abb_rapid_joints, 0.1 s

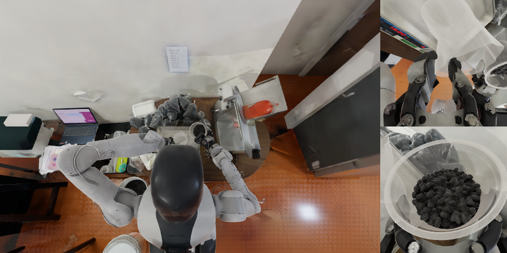R joints -86 -53 80 -134 -73 -13 38, 446 -129 272, 83 51 -23, 56 -71 43, 110. L joints -58 -55 44 -125 -149 28 21, 354 56 275, 26 -35 -90, 72 -55 42, 16. Camera 20 -43 1250, 43 -2 -90, -1 -100 2
T_ROB_R: MoveAbsJ [-85.7,-52.9,79.5,-133.9,-73.4,-13.5,37.5], vmax, fine, tool0;
T_ROB_R: g_MoveTo 110.4;
T_ROB_L: MoveAbsJ [-58.2,-55.2,43.8,-125.1,-149.1,28.2,20.7], vmax, fine, tool0;
T_ROB_L: g_MoveTo 16.3;

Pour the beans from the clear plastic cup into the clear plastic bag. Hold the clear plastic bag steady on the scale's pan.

T_ROB_R: MoveAbsJ [-69.8,-54.1,71.3,-127.7,-78.1,-19.3,38.2], vmax, fine, tool0;
T_ROB_R: g_MoveTo 70.3;
T_ROB_L: g_MoveTo 0.0;
